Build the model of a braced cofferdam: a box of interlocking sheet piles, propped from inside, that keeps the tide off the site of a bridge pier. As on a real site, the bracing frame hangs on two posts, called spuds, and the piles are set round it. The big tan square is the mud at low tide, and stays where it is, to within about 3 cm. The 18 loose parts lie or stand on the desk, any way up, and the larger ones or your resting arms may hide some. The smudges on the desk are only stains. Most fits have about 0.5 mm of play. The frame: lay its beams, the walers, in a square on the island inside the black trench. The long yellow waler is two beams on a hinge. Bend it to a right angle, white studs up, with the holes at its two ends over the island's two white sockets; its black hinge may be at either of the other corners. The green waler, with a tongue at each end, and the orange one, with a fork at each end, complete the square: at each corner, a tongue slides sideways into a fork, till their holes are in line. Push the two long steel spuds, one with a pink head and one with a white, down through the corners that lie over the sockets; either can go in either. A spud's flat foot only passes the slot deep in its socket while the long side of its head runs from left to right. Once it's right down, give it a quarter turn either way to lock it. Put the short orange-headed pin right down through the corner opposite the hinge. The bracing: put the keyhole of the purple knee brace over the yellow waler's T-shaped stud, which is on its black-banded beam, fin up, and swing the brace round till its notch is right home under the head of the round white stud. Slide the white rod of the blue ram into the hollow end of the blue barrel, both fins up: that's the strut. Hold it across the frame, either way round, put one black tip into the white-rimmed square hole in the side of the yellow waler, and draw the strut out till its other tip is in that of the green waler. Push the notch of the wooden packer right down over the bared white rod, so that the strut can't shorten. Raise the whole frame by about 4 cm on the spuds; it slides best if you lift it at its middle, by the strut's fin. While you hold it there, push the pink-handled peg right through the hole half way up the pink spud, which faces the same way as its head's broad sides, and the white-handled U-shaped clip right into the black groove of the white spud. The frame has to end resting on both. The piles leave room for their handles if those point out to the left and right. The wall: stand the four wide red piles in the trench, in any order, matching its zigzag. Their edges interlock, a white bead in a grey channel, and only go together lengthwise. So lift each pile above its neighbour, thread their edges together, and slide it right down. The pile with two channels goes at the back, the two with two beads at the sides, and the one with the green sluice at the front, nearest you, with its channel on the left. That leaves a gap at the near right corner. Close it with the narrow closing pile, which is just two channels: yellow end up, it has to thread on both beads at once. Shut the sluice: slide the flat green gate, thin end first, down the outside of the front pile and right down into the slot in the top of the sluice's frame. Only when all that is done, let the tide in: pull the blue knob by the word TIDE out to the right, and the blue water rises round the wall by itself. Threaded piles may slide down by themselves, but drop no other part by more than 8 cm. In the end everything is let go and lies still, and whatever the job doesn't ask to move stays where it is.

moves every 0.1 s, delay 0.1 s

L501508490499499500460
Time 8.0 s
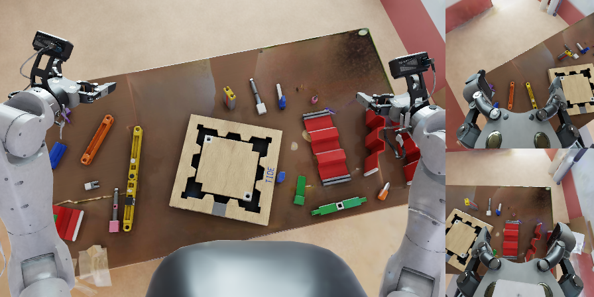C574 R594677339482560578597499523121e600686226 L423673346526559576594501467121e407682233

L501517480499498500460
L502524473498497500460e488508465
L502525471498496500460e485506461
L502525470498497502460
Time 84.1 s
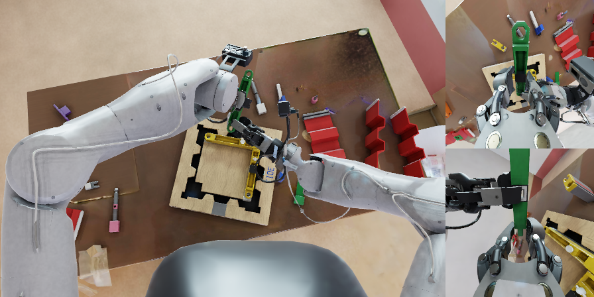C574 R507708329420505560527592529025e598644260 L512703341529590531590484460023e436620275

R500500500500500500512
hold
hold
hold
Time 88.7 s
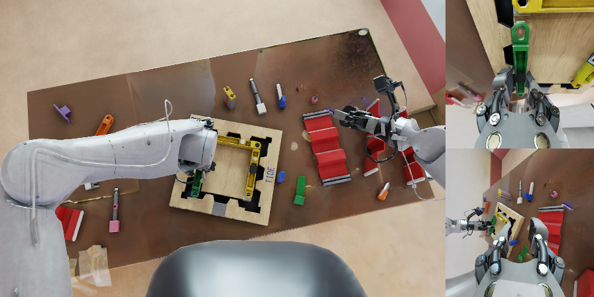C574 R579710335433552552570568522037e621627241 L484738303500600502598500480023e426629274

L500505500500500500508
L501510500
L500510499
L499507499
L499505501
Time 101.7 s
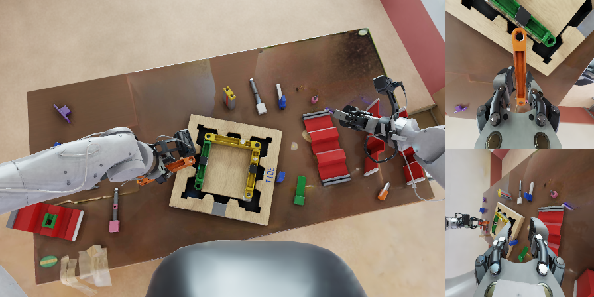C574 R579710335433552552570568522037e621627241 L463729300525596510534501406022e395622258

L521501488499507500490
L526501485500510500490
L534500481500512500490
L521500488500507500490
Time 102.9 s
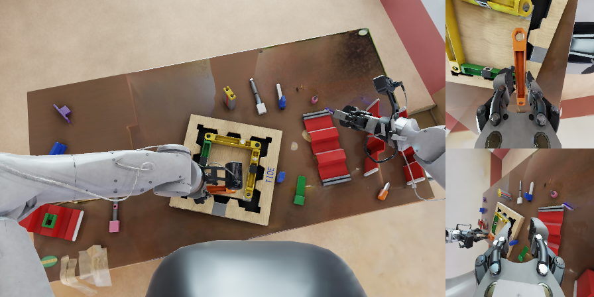C574 R579710335433552552570568522037e621627241 L491731286527596500500500400022e410628268

L511505495500504500490
L505503498
L502505500
L500507500
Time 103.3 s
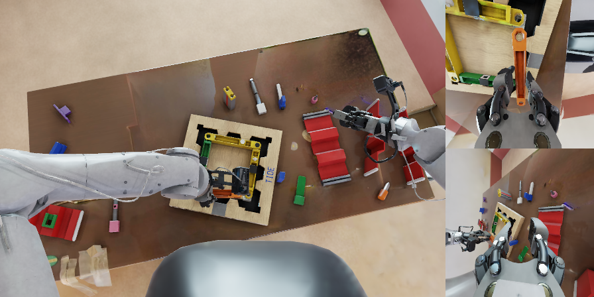C574 R579710335433552552570568522037e621627241 L495733284527596499495500400022e414629270

L500508499
L499509500
L499509501
L499508500
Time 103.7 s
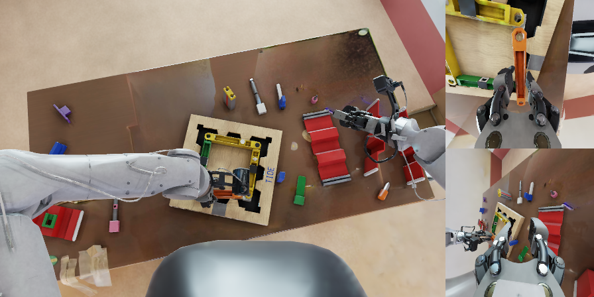C574 R579710335433552552570568522037e621627241 L495736284527596499495500400022e414631270

L499505500
L499502500
hold
hold
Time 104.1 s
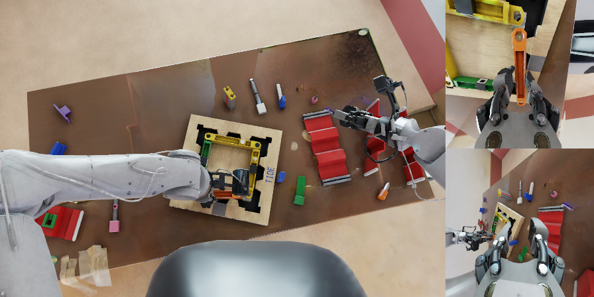C574 R579710335433552552570568522037e621627241 L495737284527596499495500400022e415632270

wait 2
L500505501502501501508
L501510501503501501500
L501510499
L500508499
L500505500
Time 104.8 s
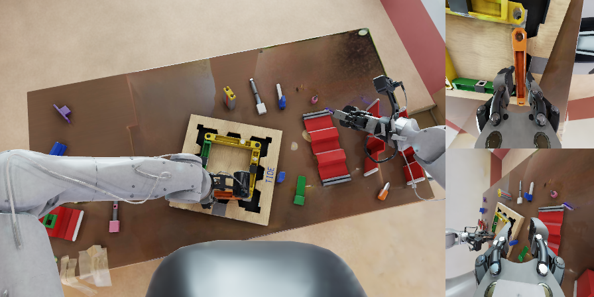C574 R579710335433552552570568522037e621627241 L495740284526596501494503400022e416633270

L500505500
L501504500
L502503499500500500508
L504503499
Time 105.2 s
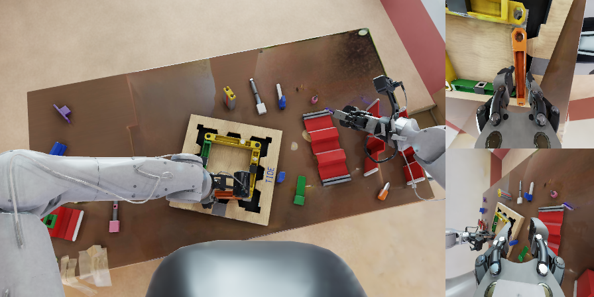C574 R579710335433552552570568522037e621627241 L495741284526596501494503400023e417634271

L507503498
L510502498
L511502497
L510501497
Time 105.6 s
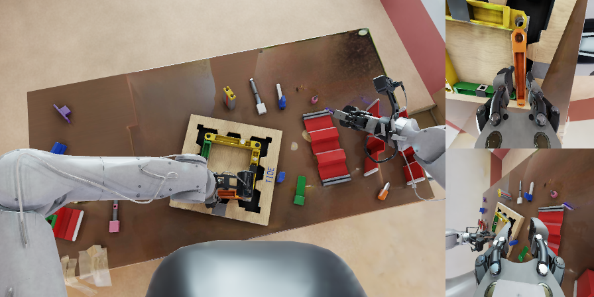C574 R579710335433552552570568522037e621627241 L498741285526597502494503400023e419634271

L510501497
L507501497
L505501500500503500500
L503501503500506500500
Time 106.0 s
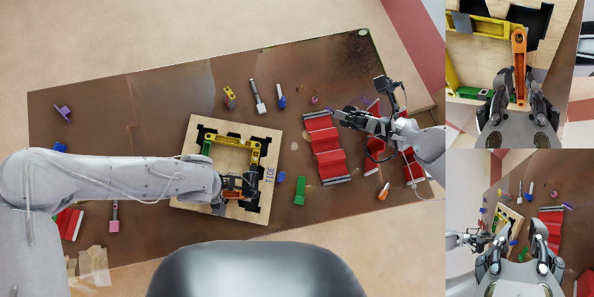C574 R579710335433552552570568522037e621627241 L501741284526597501494503400023e421635272

L503501505500508500500e502503500
L501501506500508500500e502503500
L500501507500507500500
L500501508500507500500
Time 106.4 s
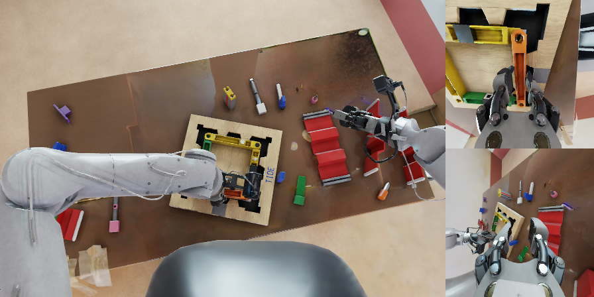C574 R579710335433552552570568522037e621627241 L502742285527596498483503402024e423636272

L500501506501504500500
L499501504
L498501501
hold
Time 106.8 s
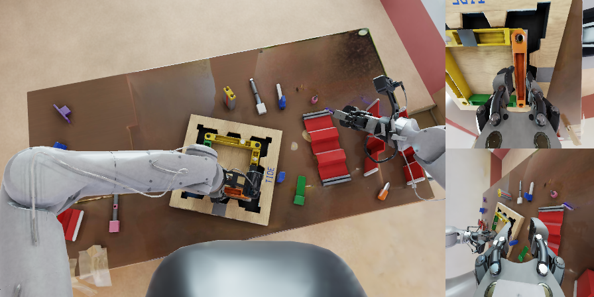C574 R579710335433552552570568522037e621627241 L503742287527596497478503403023e423635272

hold
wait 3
L499501500500500501514
L499501500500500501512
L501500500499500500508
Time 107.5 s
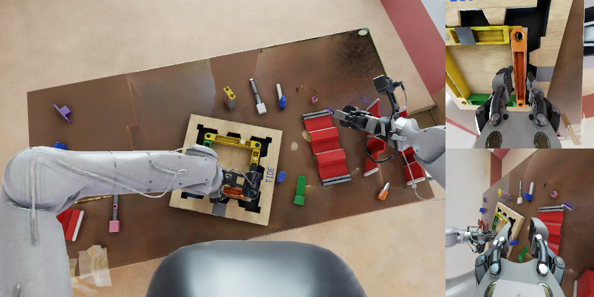C574 R579710335433552552570568522037e621627241 L502742287526597497478503403031e423635272

L502499500
L502499499
L503499499
L503499499
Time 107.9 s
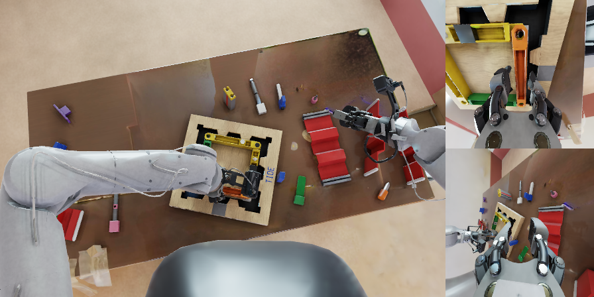C574 R579710335433552552570568522037e621627241 L501742288526597497478503403035e424635272

L503499499
L503498498
L503498498
L503499499
L503499499
L503499499
L502499499
L502499499
L502499499
L502499499
L502499499
hold
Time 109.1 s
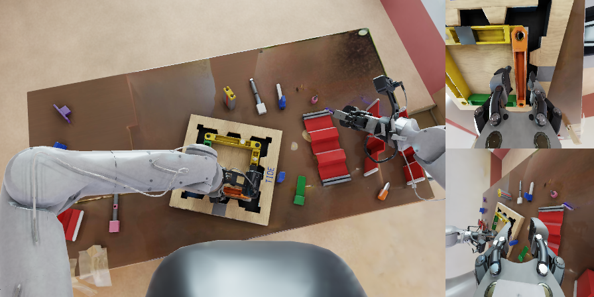C574 R579710335433552552570568522037e621627241 L502742287526597497478503403035e423635272

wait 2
L496486500
L493472501
L482473503501492500500
L474482501501484500500
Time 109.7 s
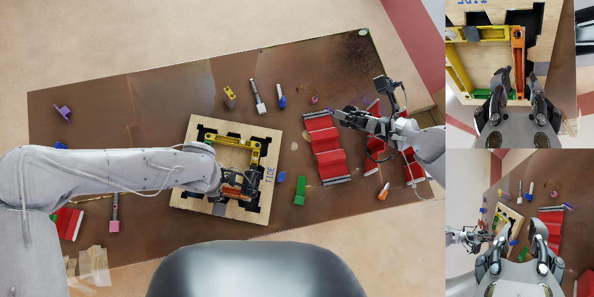C574 R579710335433552552570568522037e621627241 L501737287526596496478502403035e421632272

L468492496500481500500
L468497495500481500500e464503483
L466500494499481500500e465506482
L468501494499481499500
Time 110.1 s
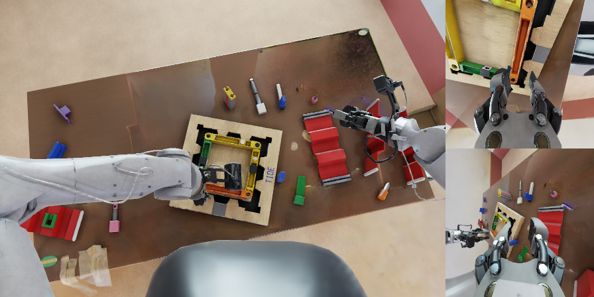C574 R579710335433552552570568522037e621627241 L488732286526596504506503400035e407630266

L468501494500481500500
L468501493499481501500
L468501492499481500500
L467501494499480500500
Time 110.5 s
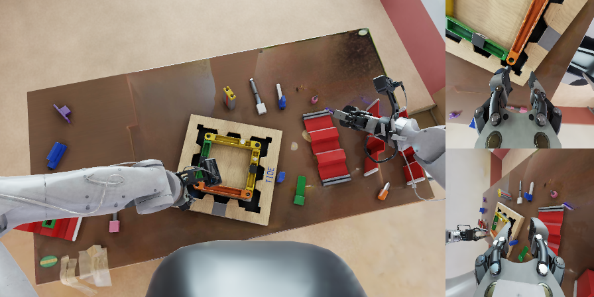C574 R579710335433552552570568522037e621627241 L476732284524596511533503406035e396631258

L467502493499480500500
L468502494499481500500e475506473
L468502493499481500500e476506472
L468501494500480500500
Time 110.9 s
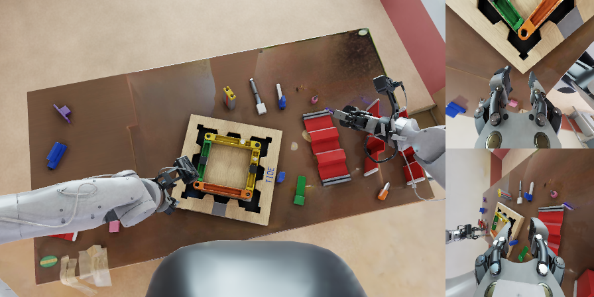C574 R579710335433552552570568522037e621627241 L463733281520596517558502419035e386632249

L469500494499480500500
L469501494499480500500
L469501495500480500500
L469501494500481500500
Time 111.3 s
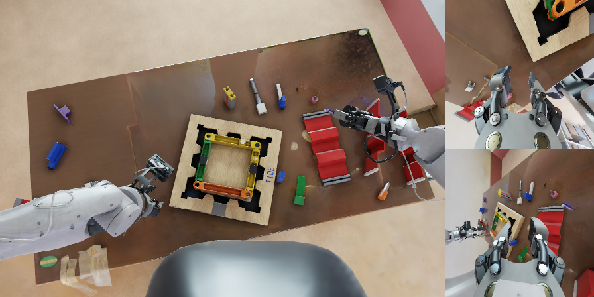C574 R579710335433552552570568522037e621627241 L451733279515597521579502438035e379632238

L468500494500481500500
L468500495499480500500
L468501495499480500500
L468501495500480500500
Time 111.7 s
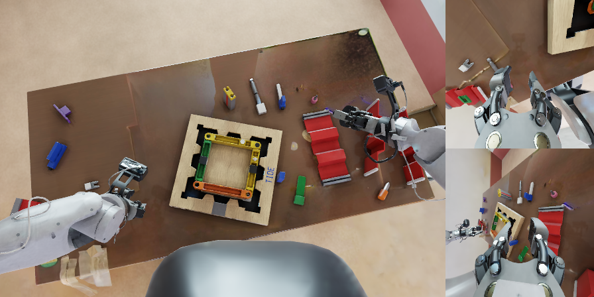C574 R579710335433552552570568522037e621627241 L438733277509597524593501463035e375631228

L468501494500480500500
L470501495500482500500
L481501497500489500500
L484503498500491500500
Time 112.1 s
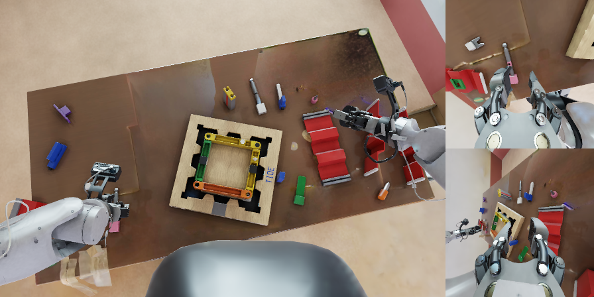C574 R579710335433552552570568522037e621627241 L427734275503597525599501487035e372630220

L483504499500490500500
L481505499500489501500
L486503499500492501500
L492505500500496501500
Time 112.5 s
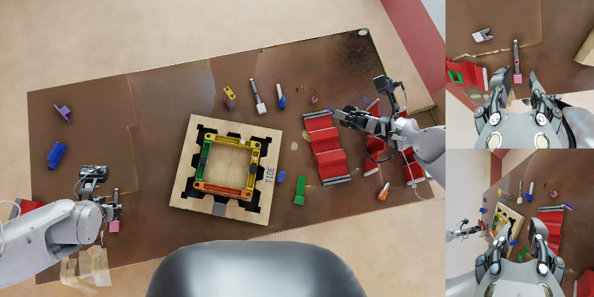C574 R579710335433552552570568522037e621627241 L422735274500597526600500500035e371629217

L495507502
L497508501
L497508500
L497508500499499500500
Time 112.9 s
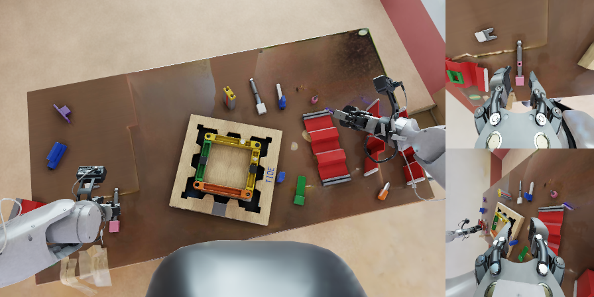C574 R579710335433552552570568522037e621627241 L420738275498597526600501502035e372630218

L497508501
L498505500
L498502499
hold
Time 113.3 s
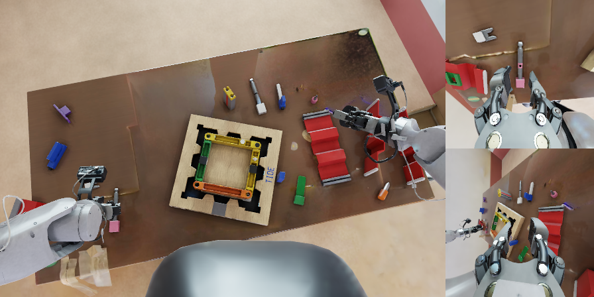C574 R579710335433552552570568522037e621627241 L420740275498597525600501503035e372630219

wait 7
L500508502500500500493
L500515503500500500493
L501512500499500500495
L501511500
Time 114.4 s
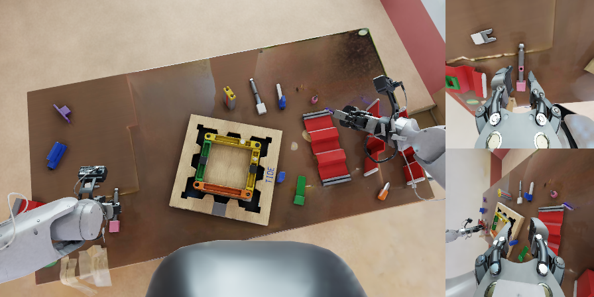C574 R579710335433552552570568522037e621627241 L419742276498597526600501503029e372631221

L501512502
L501512502
L501510501
L502506500
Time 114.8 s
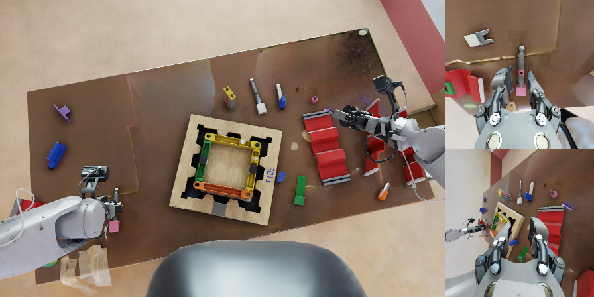C574 R579710335433552552570568522037e621627241 L419747277498597525600501503028e373633224

L501506500
L501507501
L501508501
L502507500
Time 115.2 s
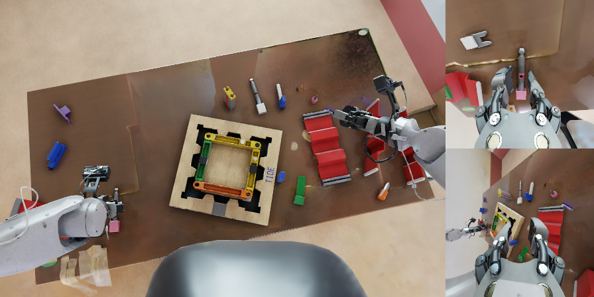C574 R579710335433552552570568522037e621627241 L419749277498597525600501503028e374634226

L501504499
L501502499
hold
hold
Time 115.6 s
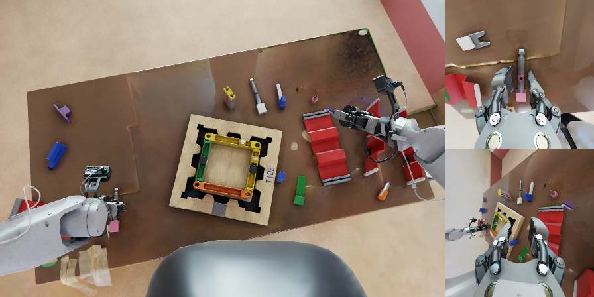C574 R579710335433552552570568522037e621627241 L419751277498597525600501503028e374635227

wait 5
L501500500500501500472
L500500500500501500472
L500500500500500500484
L500500500500500500490
